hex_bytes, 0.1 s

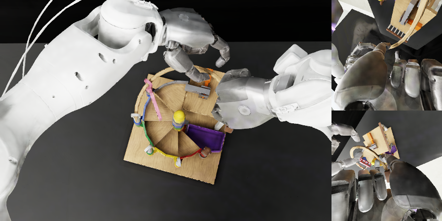R 130 714 169, -4 90 43, 100 1 9, 5, tips -43 -87 190, -41 -99 191, -26 -77 96, -8 -80 90, 10 -86 79. L 95 727 235, 43 81 -40, 68 1 73, 26, tips -47 78 193, -45 112 193, -25 79 99, -6 81 93, 14 87 84. Camera 1030, 0 98 20, 100 0 0

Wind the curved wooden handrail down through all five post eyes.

800800800800800800FFF8008008008008008008008008008008008008008008008037FF8168087FF7FDB32800800800800800800800800800800800800800800800
